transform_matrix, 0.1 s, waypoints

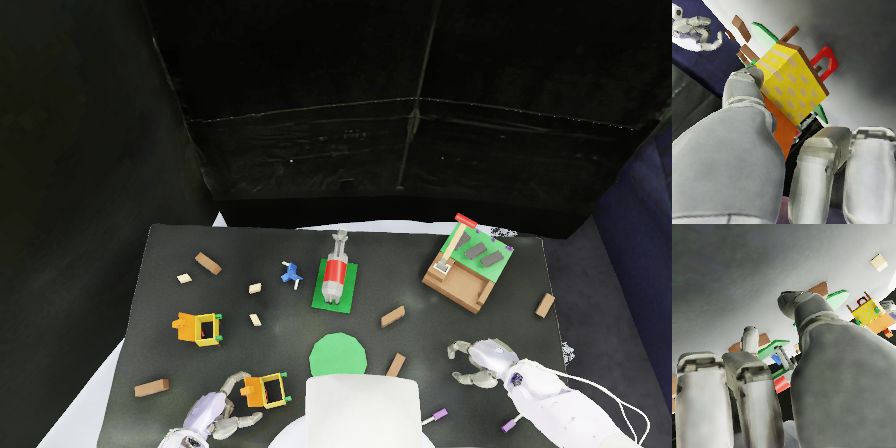R 321 -284 54, -4 53 -84, -100 -6 1, 34, tips -42 -81 196, -38 -121 194, -18 -81 94, 4 -77 91, 19 -89 78. L 248 235 59, 21 -77 -60, 93 35 -13, 84, tips -57 56 197, -56 154 196, -19 77 97, 5 76 97, 19 85 80. Camera 75 38 1285, 47 -2 -88, -2 -100 1
right matrix: 0.042 -0.998 -0.041 0.321 -0.843 -0.057 0.535 -0.284 -0.536 0.012 -0.844 0.054; gripper: 0.034; thumb: -0.042 -0.081 0.196; index: -0.038 -0.121 0.194; middle: -0.018 -0.081 0.094; ring: 0.004 -0.077 0.091; little: 0.019 -0.089 0.078
left matrix: -0.310 0.928 0.206 0.248 0.535 0.349 -0.769 0.235 -0.786 -0.128 -0.605 0.059; gripper: 0.084; thumb: -0.057 0.056 0.197; index: -0.056 0.154 0.196; middle: -0.019 0.077 0.097; ring: 0.005 0.076 0.097; little: 0.019 0.085 0.080

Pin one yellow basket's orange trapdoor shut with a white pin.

right matrix: 0.251 -0.961 -0.121 0.243 -0.844 -0.278 0.459 -0.266 -0.474 -0.013 -0.880 0.045; gripper: 0.035; thumb: -0.042 -0.082 0.196; index: -0.038 -0.120 0.194
left matrix: -0.309 0.928 0.208 0.248 0.538 0.350 -0.767 0.235 -0.784 -0.125 -0.608 0.060; gripper: 0.086; thumb: -0.056 0.056 0.197; index: -0.055 0.153 0.196
